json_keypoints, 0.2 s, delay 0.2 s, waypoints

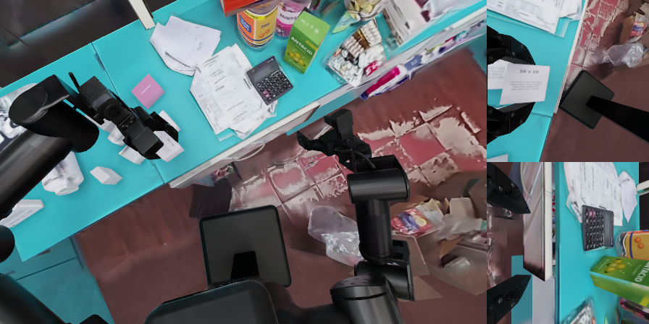R 451 -332 -10, 66 24 -71, 34 -94 0, 103. L 424 146 94, -23 -17 -96, -59 81 0, 66. Camera 248 -69 769, 14 -1 -99, -16 -99 -1
{"right": {"points": [371.8, -361.7, 75.4, 429.9, -274.7, -9.6, 472.4, -390.2, -9.8]}, "left": {"points": [451.7, 166.3, 209.3, 398.7, 181.3, 94.3, 449.4, 111.4, 94.2]}}

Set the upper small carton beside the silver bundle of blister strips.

{"right": {"points": [371.6, -362.0, 75.2, 429.9, -275.0, -9.8, 472.3, -390.4, -9.9]}, "left": {"points": [447.3, 141.2, 199.7, 397.8, 155.5, 85.0, 438.7, 92.3, 84.2]}}
